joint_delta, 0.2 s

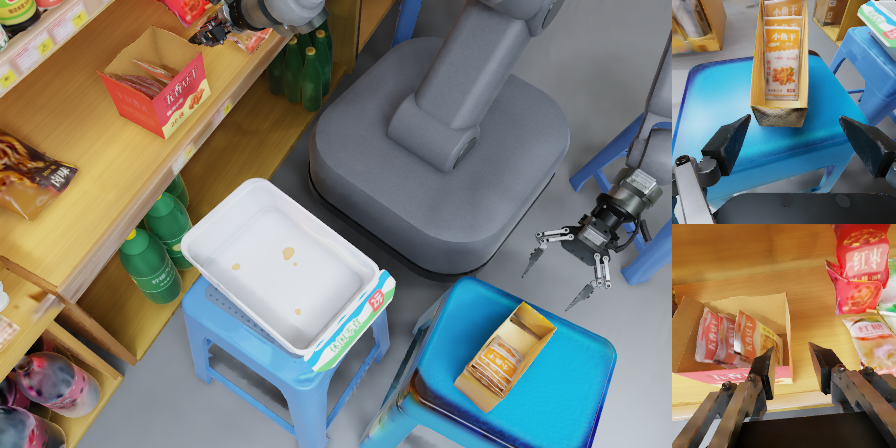R joints -82 91 21 110 35 1 88, 265 -371 167, 15 -75 -64, -98 -20 0, 37. L joints 106 -68 -43 -80 -23 -23 20, 231 425 47, 86 -6 -50, -6 -100 0, 88. Camera 762 372 960, -38 -30 -88, -64 77 2

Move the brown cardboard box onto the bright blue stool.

R500500500500500500500498 L449519507553497500516500
